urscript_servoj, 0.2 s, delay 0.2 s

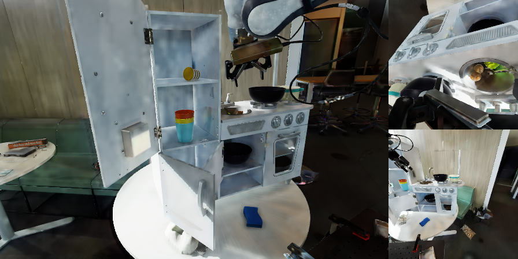R joints 15 -19 2 -124 -34 114 56, 519 35 148, 32 -46 -83, 53 81 -25, 88. Camera -43 549 218, 85 -43 -31, -46 -89 -3
servoj([0.2646, -0.3259, 0.0306, -2.1596, -0.5953, 1.9857, 0.9852])
rq_move(0)

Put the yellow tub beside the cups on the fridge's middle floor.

servoj([0.4209, -0.1320, 0.1611, -1.8912, -0.7893, 1.9173, 1.3922])
